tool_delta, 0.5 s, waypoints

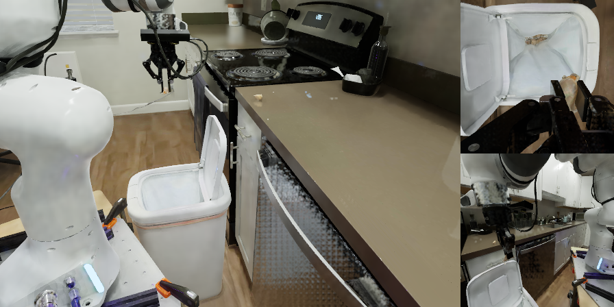R -208 294 949, -1 99 -13, -97 -4 -22, 18. Camera 359, 0 49 87, 100 0 0

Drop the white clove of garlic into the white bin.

R499497498503499501482
